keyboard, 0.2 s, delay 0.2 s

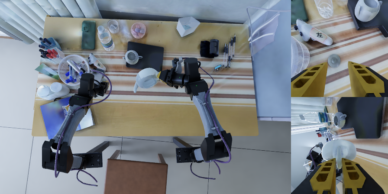R 77 997 191, -81 54 22, 49 83 -25, 9. L -224 1095 184, 23 82 52, 95 -7 -31, 41. Camera 1173, 1 100 9, 100 -1 0

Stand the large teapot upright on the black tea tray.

R> d6 f1 w9 k10 e5 l1 x9 L> s1 x1
